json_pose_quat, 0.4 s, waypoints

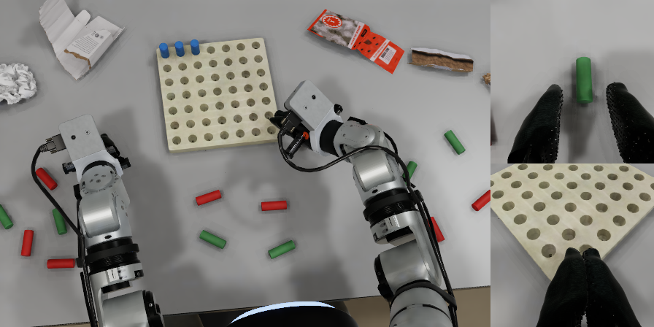R 403 -66 43, 57 63 -52, 73 -68 -2, 0. L 400 229 27, 75 22 -63, 28 -96 0, 31. Camera 7 31 963, 34 -4 -94, -11 -99 0
{"right": {"position": [0.403, -0.066, 0.043], "rotation": [0.204, -0.800, -0.346, -0.446], "gripper": 0.000}, "left": {"position": [0.400, 0.229, 0.027], "rotation": [0.064, -0.893, -0.128, -0.427], "gripper": 0.031}}

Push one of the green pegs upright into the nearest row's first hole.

{"right": {"position": [0.405, -0.061, 0.023], "rotation": [0.197, -0.801, -0.351, -0.444]}, "left": {"position": [0.404, 0.231, 0.009], "rotation": [0.063, -0.893, -0.122, -0.429], "gripper": 0.026}}
